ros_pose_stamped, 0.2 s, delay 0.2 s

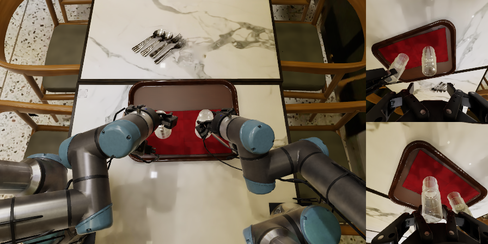R 345 -88 143, 47 32 -82, -58 82 -1, 56. L 343 75 214, 55 -17 -82, 27 96 -1, 87. Camera 25 -6 978, 35 0 -94, 0 -100 0
right_pose: {position: {x: 0.3452, y: -0.0879, z: 0.1433}, orientation: {x: -0.289, y: 0.910, z: 0.085, w: 0.285}}
right_gripper: {position: 0.0561}
left_pose: {position: {x: 0.3429, y: 0.0754, z: 0.2145}, orientation: {x: 0.130, y: 0.944, z: -0.047, w: 0.299}}
left_gripper: {position: 0.0869}

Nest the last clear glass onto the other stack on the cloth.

right_pose: {position: {x: 0.3446, y: -0.0881, z: 0.1598}, orientation: {x: -0.293, y: 0.909, z: 0.087, w: 0.284}}
right_gripper: {position: 0.0876}
left_pose: {position: {x: 0.3429, y: 0.0754, z: 0.2147}, orientation: {x: 0.130, y: 0.944, z: -0.047, w: 0.299}}
left_gripper: {position: 0.0874}
